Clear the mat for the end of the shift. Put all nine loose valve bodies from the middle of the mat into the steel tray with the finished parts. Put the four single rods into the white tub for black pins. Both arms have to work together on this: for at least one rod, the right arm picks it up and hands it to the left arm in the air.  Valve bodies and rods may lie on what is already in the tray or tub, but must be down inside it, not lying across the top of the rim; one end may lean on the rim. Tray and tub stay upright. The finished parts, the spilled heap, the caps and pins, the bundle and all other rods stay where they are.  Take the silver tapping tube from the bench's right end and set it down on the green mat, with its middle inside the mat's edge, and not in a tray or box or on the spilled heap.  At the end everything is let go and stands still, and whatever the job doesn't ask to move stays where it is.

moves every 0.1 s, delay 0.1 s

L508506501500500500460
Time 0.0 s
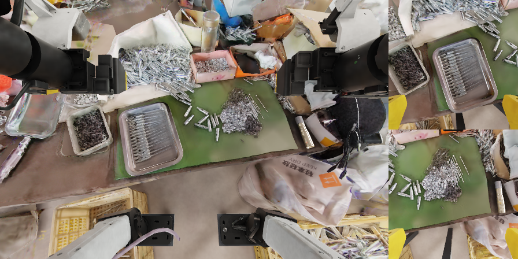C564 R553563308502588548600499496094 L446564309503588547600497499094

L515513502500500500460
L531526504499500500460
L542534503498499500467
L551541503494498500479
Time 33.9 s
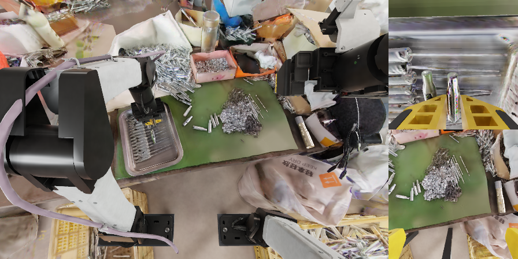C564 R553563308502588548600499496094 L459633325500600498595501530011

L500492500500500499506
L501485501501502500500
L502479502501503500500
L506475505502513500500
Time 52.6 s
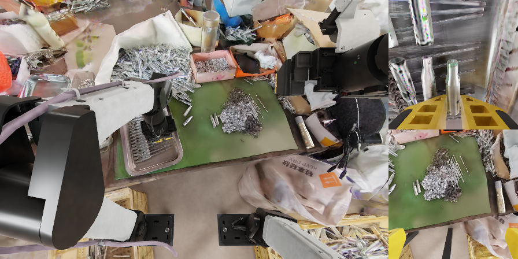C564 R553563308502588548600499496094 L469633308500600499596500530011

L500499502
L500499502
L500499502
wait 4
L500493500499500500514
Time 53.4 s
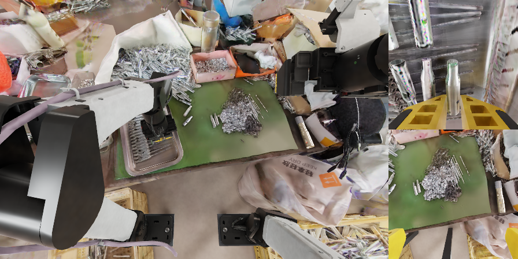C564 R553563308502588548600499496094 L469633309500600499596500530011

L500485500499500500506
L503475503500510500500
L505470504501520501500
L511474512502533501506
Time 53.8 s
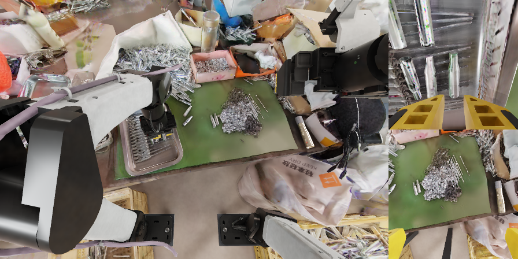C564 R553563308502588548600499496094 L469629310500600499596500528018

L516481517502543501506
L526492524501550502500
L532503528499554503500
L533514526498555504500
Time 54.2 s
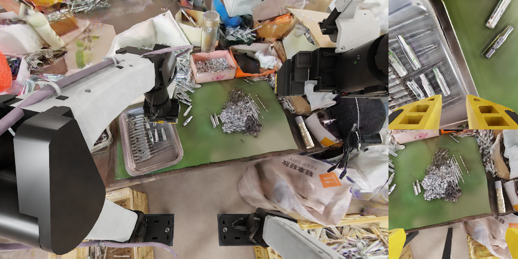C564 R553563308502588548600499496094 L475618319502600507599499488023

L531517522497555505500
L529521516498550505500
L528527513498546504500
L522531504497532504500
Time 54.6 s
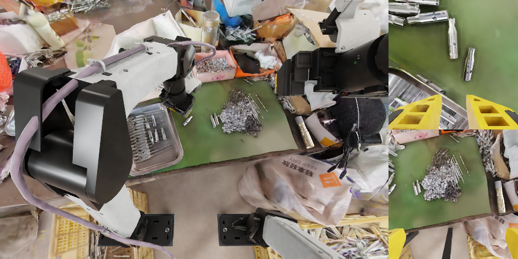C564 R553563308502588548600499496094 L485620328503600507581502441023

L518532501497520503500
L511524496496511503500
L506519494495506502500
L503516493495504502500
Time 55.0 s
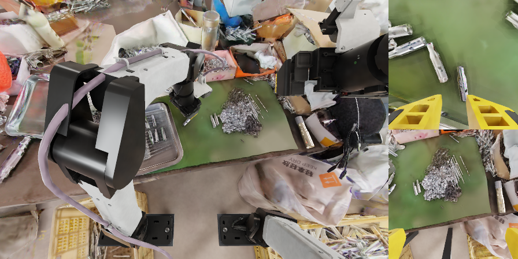C564 R553563308502588548600499496094 L490625331503600508567504426023

L502515494496503502500
L502515494496502502500
L502515494496502502500
L502513494496502502500
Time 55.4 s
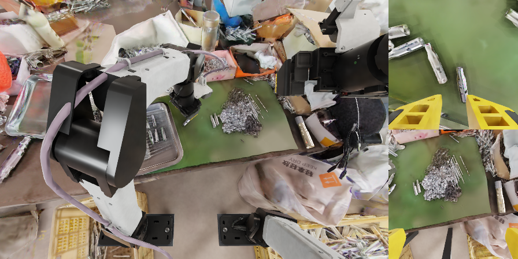C564 R553563308502588548600499496094 L490626331503600507566503425023

L501508495497501501500
L500504497
L500502497
L499502497
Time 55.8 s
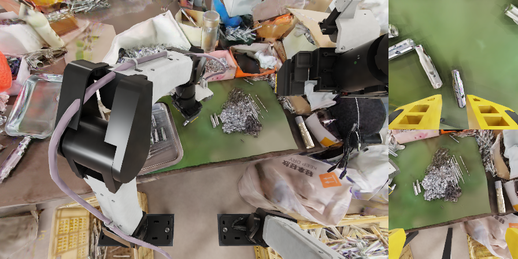C564 R553563308502588548600499496094 L490629330502600504565502424023

L499502498
L499502498
L499502498
L499501498
L499501498
L499501498
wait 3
L500501499500494500500
L501502499500489500500
L501505498499486500500
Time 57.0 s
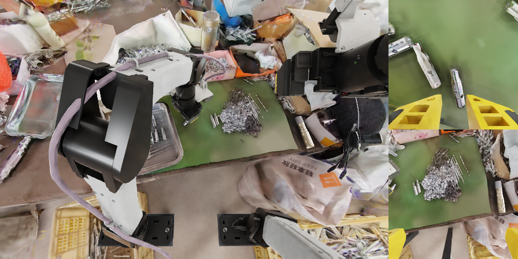C564 R553563308502588548600499496094 L490629329502600504566502425023

L501507499498484500500
L501511498497487501500
L500514498496491501500
L500514498496494502500
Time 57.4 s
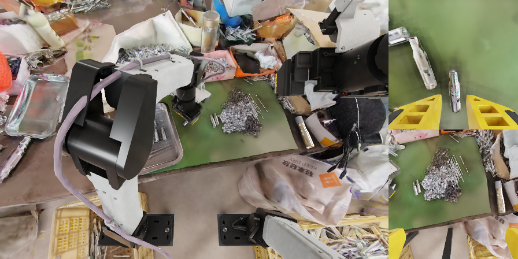C564 R553563308502588548600499496094 L490632328501600501574500433023

L500513498497496502500
L501508500498497501500
L501504501
L501502502
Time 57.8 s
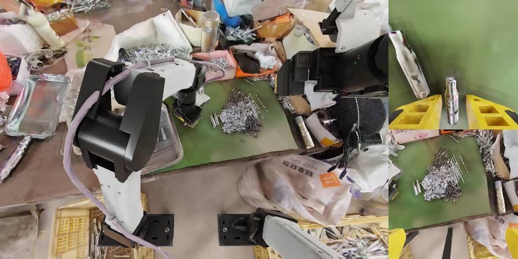C564 R553563308502588548600499496094 L490636327499600497576499435023

L501502502
L501502502500498500495
L501502501500498500495
L501501501500498500494
L502501501500499500494
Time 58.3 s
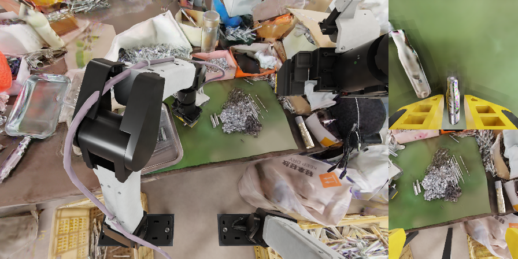C564 R553563308502588548600499496094 L489636327498600497577499436018

L502502501500499500494
L501501501500499500495
L501501501500499500495
L501501501500500500495
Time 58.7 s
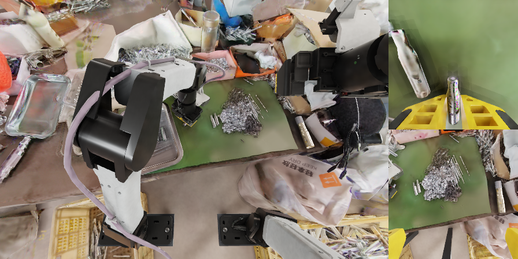C564 R553563308502588548600499496094 L490636327498600497577499436011

L501501501500500500495
L501501501500500500495
L501492501500500500507
L501482501
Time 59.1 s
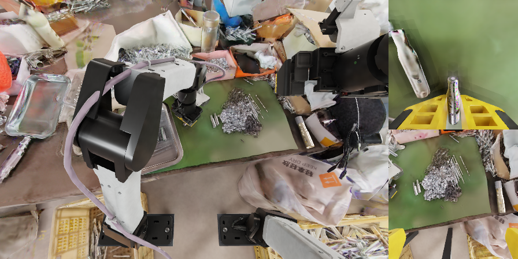C564 R553563308502588548600499496094 L490636327498600497577499436011

L498468503501493499500
L497454508504486499500
L487454512507473498500
L477457513509462498500
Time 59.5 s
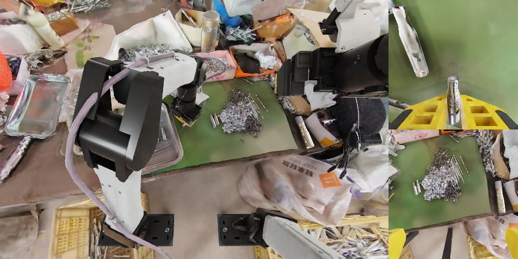C564 R553563308502588548600499496094 L489633324496599491580498440011

L458464512509454498500
L446469511509451499500
L446479506508450499500
L452488502507451499500
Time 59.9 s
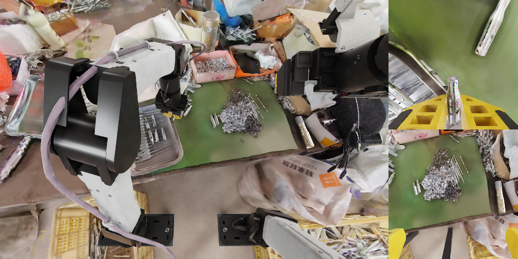C564 R553563308502588548600499496094 L475626327498600493598501482011

L465501501506459499500
L475510502506467499500
L486511501505479499500
L493510500504488499500
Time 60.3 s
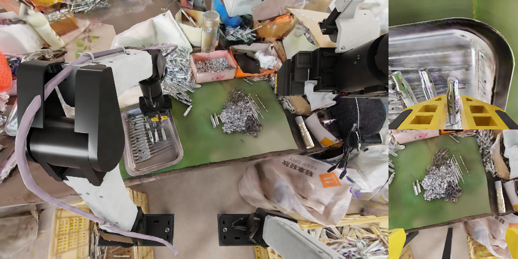C564 R553563308502588548600499496094 L465630327499600495598502519011

L496503501503494499500
L497498500502496499500
L497495501502497499500
L497495501502498499500
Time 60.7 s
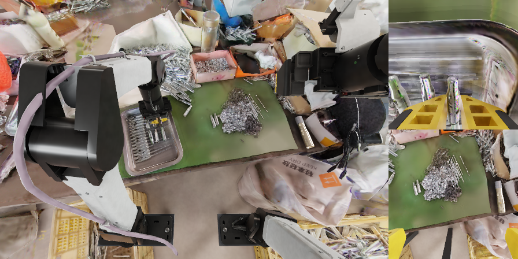C564 R553563308502588548600499496094 L464634327499600496596502528011

L497495501502498499500
L497495501
L497495501
L497495502
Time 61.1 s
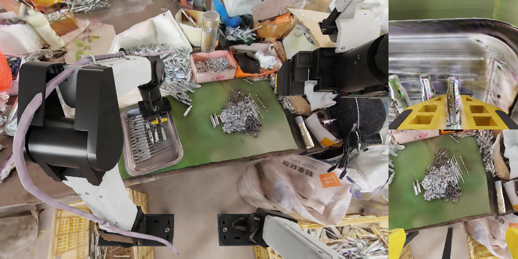C564 R553563308502588548600499496094 L464634326499600496596502529011

L498494502
L499494502
L500494502
L500495502
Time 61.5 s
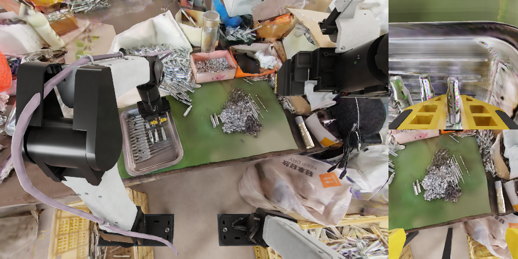C564 R553563308502588548600499496094 L463634326500600496595501530011

L500496501
hold
hold
hold
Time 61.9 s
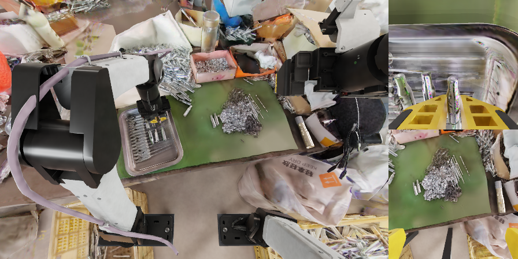C564 R553563308502588548600499496094 L463633327500600498595501530011

hold
L500491500500501500514
L500481500500502500506
L506471506502512500508
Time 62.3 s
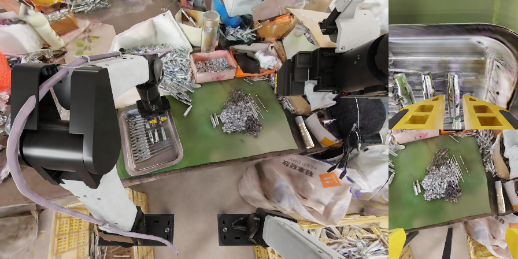C564 R553563308502588548600499496094 L463632326500600497595501530018

L512463514504521500500
L524469523506532499500
L535478525506539500500
L546490527505544500500
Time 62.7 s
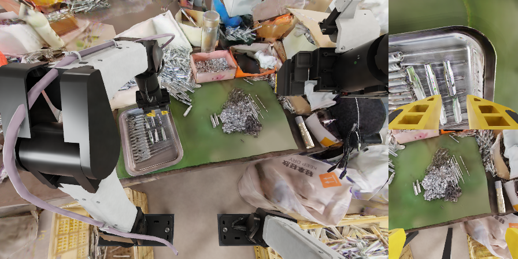C564 R553563308502588548600499496094 L466623330500600500599500514024

L551500527502545501500
L548517522499543502500
L544527516499541502500
L534531509498530502500
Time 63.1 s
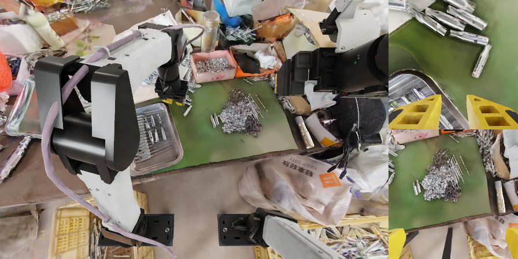C564 R553563308502588548600499496094 L481620337502600506596500472024

L527530507499520502500
L518522505499512501500
L511515503499507501500
L507512501498505501500
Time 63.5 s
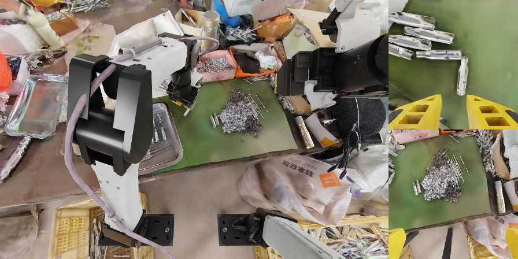C564 R553563308502588548600499496094 L487626339502600506589501455024

L506512501497504501500
L506512500497504501500
L506512501497504501500
L506510500498504501500
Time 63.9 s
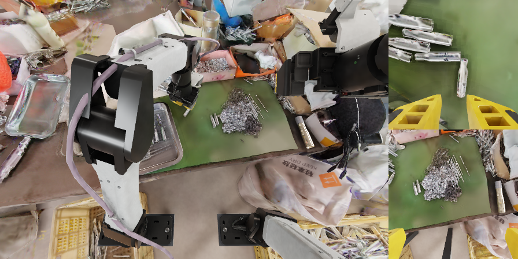C564 R553563308502588548600499496094 L487627339502600505589501454024

L505505501
L503500501
L501499502
hold
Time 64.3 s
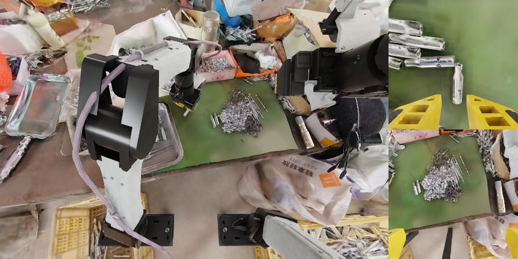C564 R553563308502588548600499496094 L489629339502600504587500451024

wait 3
L501504499499500501500
L502508498498502501500
L501513496497502502500
L500515495496502502500
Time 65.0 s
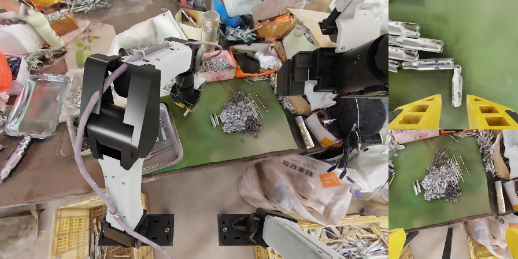C564 R553563308502588548600499496094 L489631339501600503587500450024

L499515495496501502500
L499515495496500502500
L499511496497500501500
L499507497
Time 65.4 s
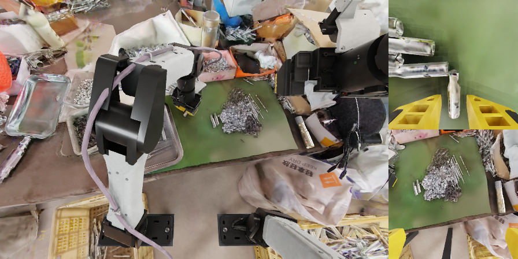C564 R553563308502588548600499496094 L489635338500600498586499449024

L499503498
L499502499
L499502499499500501495
L499502499499500501495
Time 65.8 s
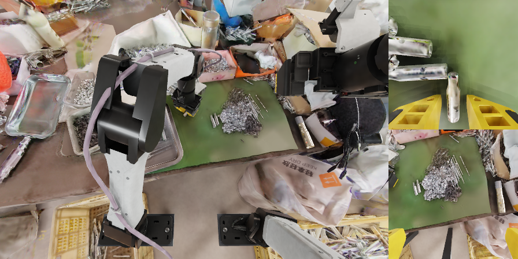C564 R553563308502588548600499496094 L489636338499600497586499449023

L499501499499500500494
L499501499499500500494
L499501499499500500494
L499501499500500500494
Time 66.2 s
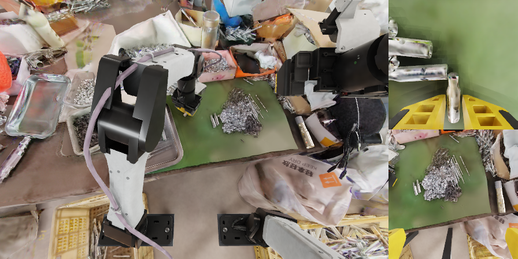C564 R553563308502588548600499496094 L489636338499600497586499449014

L499501499500500500495
L499501498499500500495
L499501499499500500495
L499501499500500500495
